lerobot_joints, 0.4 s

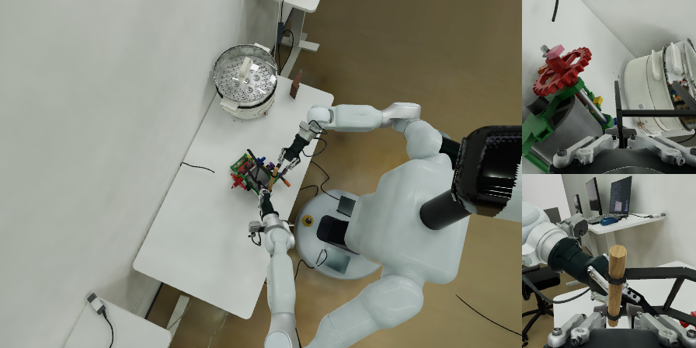R joints -57 48 13 101 37 -18 -54, 426 -44 233, 25 94 -22, 93 -29 -21, 24. L joints -14 -37 85 -110 -144 -11 -1, 486 -3 178, 53 -71 -47, 0 -56 83, 6. Camera 390 213 1336, 9 -21 -97, -93 -37 0
{"right_j1.pos": -56.8, "right_j2.pos": 47.8, "right_j3.pos": 12.5, "right_j4.pos": 101.2, "right_j5.pos": 36.6, "right_j6.pos": -17.7, "right_j7.pos": -54.4, "right_grip.pos": 27, "left_j1.pos": -14.4, "left_j2.pos": -37.5, "left_j3.pos": 85.2, "left_j4.pos": -110.0, "left_j5.pos": -143.6, "left_j6.pos": -11.1, "left_j7.pos": -1.4, "left_grip.pos": 6}

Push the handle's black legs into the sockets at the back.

{"right_j1.pos": -58.2, "right_j2.pos": 46.1, "right_j3.pos": 14.2, "right_j4.pos": 101.5, "right_j5.pos": 37.7, "right_j6.pos": -16.8, "right_j7.pos": -55.5, "right_grip.pos": 26, "left_j1.pos": -14.4, "left_j2.pos": -37.5, "left_j3.pos": 85.2, "left_j4.pos": -110.0, "left_j5.pos": -143.6, "left_j6.pos": -11.0, "left_j7.pos": -1.4, "left_grip.pos": 0}
